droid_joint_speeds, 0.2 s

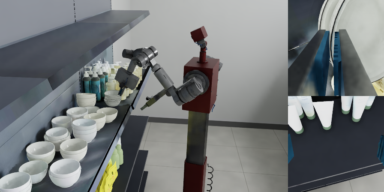R joints 114 -89 73 77 -7 -54 -158, 518 -372 -208, 74 0 -67, -2 -100 -2, 74. L joints -51 88 51 -75 41 -55 49, 486 149 91, 42 -5 -91, 91 -5 42, 5. Torso joints 388. Base. Camera -371 1927 791, 34 -88 -34, -93 -36 0

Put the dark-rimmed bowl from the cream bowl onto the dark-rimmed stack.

[0.00, 0.00, 0.00, 0.00, 0.00, 0.00, 0.00, 0.00, 0.04, 0.00, 0.03, -0.06, 0.04, 0.10, -0.04, 0.98, 0.000, 0.000, 0.000, 0.00]
